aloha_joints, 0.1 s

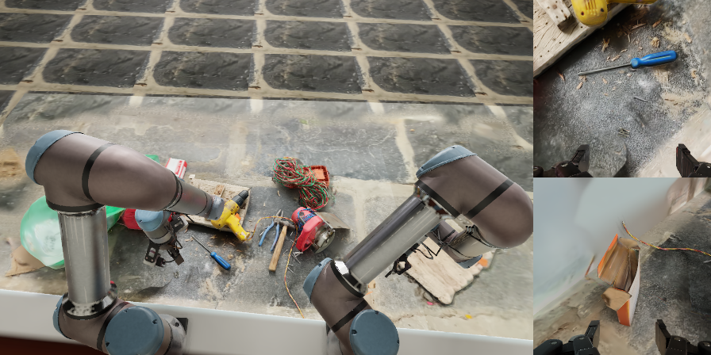R joints 36 -41 109 -111 -93 4, 290 -483 140, -48 56 -68, 80 59 -8, 60. L joints 73 -59 124 24 90 33, 311 320 222, 0 0 -100, -77 -64 0, 87. Camera -93 -15 1308, 57 -1 -82, 1 -100 2
[1.271, -1.023, 2.170, 0.420, 1.578, 0.581, 0.99, 0.630, -0.707, 1.911, -1.939, -1.630, 0.063, 0.69]

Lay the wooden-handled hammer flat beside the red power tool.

[1.271, -1.023, 2.170, 0.420, 1.578, 0.581, 1.00, 0.913, -1.022, 2.075, -2.214, -1.798, 0.090, 0.69]
